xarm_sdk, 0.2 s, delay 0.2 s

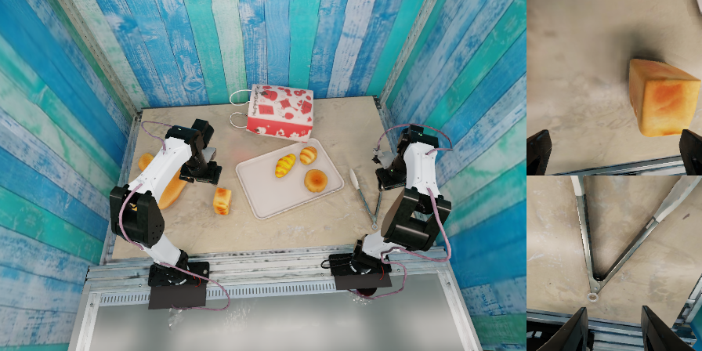R 219 -404 136, -1 0 -100, 22 -98 -1, 34. L 272 205 149, 0 -1 -100, -22 -98 0, 82. Camera -190 11 980, 49 -1 -87, -5 -100 -2
right.set_servo_cartesian([218.7, -404.2, 136.3, -179.6, 0.6, 12.5])
right.set_gripper_position(315)
left.set_servo_cartesian([272.4, 205.5, 148.7, 179.7, -0.2, -12.5])
left.set_gripper_position(763)

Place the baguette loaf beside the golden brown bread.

right.set_servo_cartesian([218.4, -404.4, 136.2, -179.6, 0.6, 12.6])
right.set_gripper_position(316)
left.set_servo_cartesian([322.9, 321.6, 136.5, 179.8, -0.2, -23.8])
left.set_gripper_position(764)
